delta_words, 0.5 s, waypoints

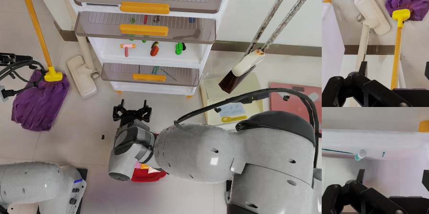R -110 835 322, 4 44 90, -100 1 5, 89. L -438 564 352, 2 86 50, -100 -2 7, 88. Camera 969, 0 94 33, 100 0 0

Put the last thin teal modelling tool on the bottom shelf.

done
